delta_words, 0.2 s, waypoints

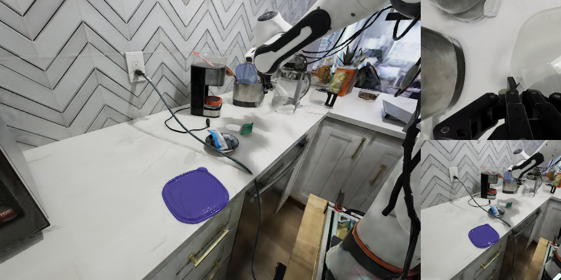R 285 249 874, 30 85 43, 15 41 -90, 6. Camera 408, 3 53 85, 100 -6 0

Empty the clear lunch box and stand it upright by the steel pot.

R right 20 up 4 away 11 tipnear 1 cw 5 tipleft 13 close 6
